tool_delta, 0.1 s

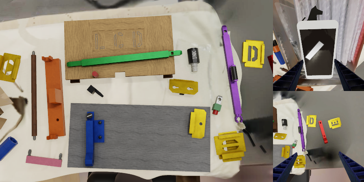R 433 479 24, 0 91 42, 100 0 0, 103. L -549 630 -9, -1 100 0, -65 -1 76, 78. Camera 749, 3 100 10, 100 -3 0

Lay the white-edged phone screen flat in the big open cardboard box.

R500500500 L502503505500500497458
